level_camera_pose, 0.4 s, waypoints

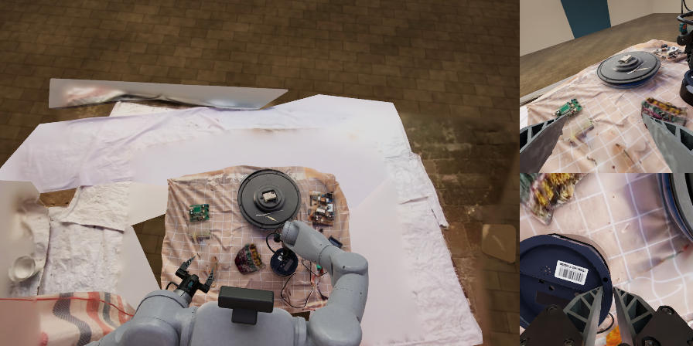R 157 1479 320, 0 100 0, 34 0 94, 11. L -199 1346 229, 34 45 83, 86 20 -46, 83. Camera 1557, 2 90 43, 100 -2 0
R539870330500600500534500594011 L450837307534545583586520454083

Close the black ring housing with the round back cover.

R539873330500600500534500594000
